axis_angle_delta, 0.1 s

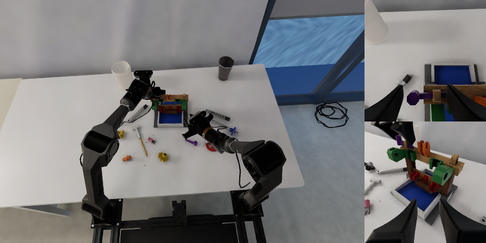R 362 -75 133, 76 53 -39, 58 -81 3, 31. L 497 105 164, 53 -2 -85, -5 -100 0, 63. Camera -124 -39 979, 49 0 -87, -5 -100 -3

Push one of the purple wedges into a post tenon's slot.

right position: 0.0 0.0 0.0; gripper: 3.1
left position: 0.0 0.0 0.0; rotation: -0.38 -0.20 -0.90 0.4; gripper: 3.5
